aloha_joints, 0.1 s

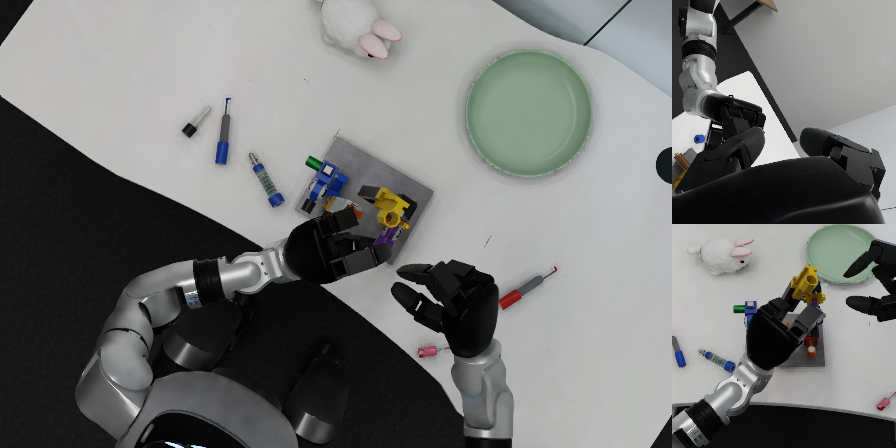R joints -45 -76 48 -6 38 -32 -18, 294 -90 321, 4 97 -22, 49 17 85, 30, tips -10 55 135, -11 93 132, -47 33 64. L joints -28 18 -45 8 64 7 53, 322 -51 195, 65 -71 -26, -2 -35 94, 23, tips 5 66 124, 7 97 130, 44 39 55. Camera 242 -26 1392, 6 4 -100, 50 -87 0
[-0.488, 0.307, -0.794, 0.137, 1.110, 0.121, 0.926, 0.24, 0.005, 0.066, 0.124, 0.007, 0.097, 0.130, 0.044, 0.039, 0.055, -0.789, -1.332, 0.831, -0.108, 0.670, -0.564, -0.321, 0.31, -0.010, 0.055, 0.135, -0.011, 0.093, 0.132, -0.047, 0.033, 0.064]

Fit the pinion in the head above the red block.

[-0.456, 0.276, -0.791, 0.152, 1.096, 0.132, 0.981, 0.00, 0.005, 0.066, 0.124, 0.007, 0.097, 0.131, 0.044, 0.039, 0.055, -0.789, -1.332, 0.831, -0.108, 0.670, -0.564, -0.321, 0.37, -0.010, 0.055, 0.135, -0.011, 0.093, 0.132, -0.047, 0.033, 0.064]
